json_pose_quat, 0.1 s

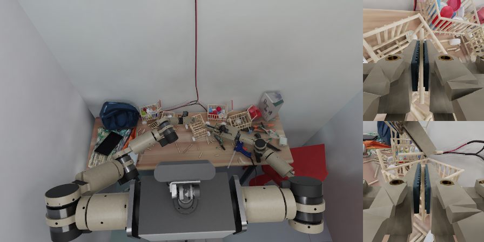R 504 -157 134, 52 82 -24, 85 -52 7, 4. L 555 -83 134, 45 -56 -70, -30 -83 47, 3. Camera -147 7 1267, 52 -1 -85, -4 -100 -2
{"right": {"position": [0.504, -0.157, 0.134], "rotation": [0.276, -0.677, -0.403, -0.550], "gripper": 0.004}, "left": {"position": [0.555, -0.083, 0.134], "rotation": [0.280, 0.919, -0.079, 0.267], "gripper": 0.003}}

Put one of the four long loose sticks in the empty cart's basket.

{"right": {"gripper": 0.002}, "left": {"position": [0.554, -0.086, 0.126], "rotation": [0.284, 0.921, -0.034, 0.266], "gripper": 0.000}}
